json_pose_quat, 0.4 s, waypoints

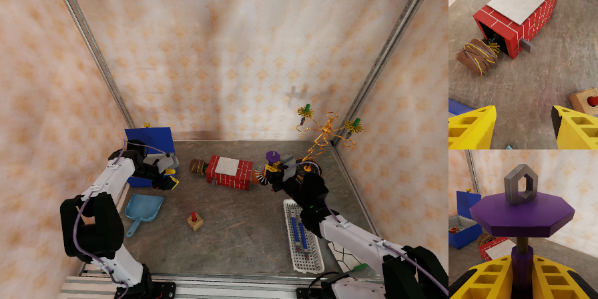R 370 -123 258, 83 56 -4, 56 -83 1, 16. L 373 256 170, 31 -63 -71, -90 -44 0, 54. Camera -86 24 823, 69 3 -72, 4 -100 -1
{"right": {"position": [0.370, -0.123, 0.258], "rotation": [0.200, -0.688, -0.214, -0.664], "gripper": 0.016}, "left": {"position": [0.373, 0.256, 0.170], "rotation": [0.201, 0.786, -0.488, 0.321], "gripper": 0.054}}

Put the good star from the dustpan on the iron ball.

{"right": {"position": [0.369, -0.298, 0.256], "rotation": [0.032, -0.752, -0.032, -0.657], "gripper": 0.000}, "left": {"gripper": 0.053}}
